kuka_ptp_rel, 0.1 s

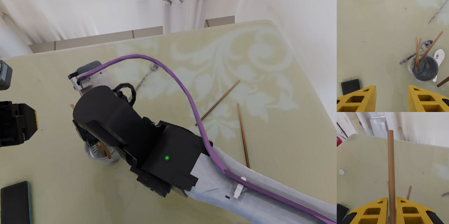R joints 55 94 82 -16 12 21, 311 159 281, 66 59 -46, 55 -80 -23, 4. L joints 13 78 98 -84 6 10, 277 274 303, 45 -1 -89, 1 -100 2, 28. Camera 97 19 698, 40 -4 -92, -9 -100 0

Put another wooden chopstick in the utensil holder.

R: PTP_REL {A1 -0.19, A2 0.36, A3 -0.09, A4 1.18, A5 -0.90, A6 -1.35}
R: GRIP(0.0)
L: GRIP(27.8)
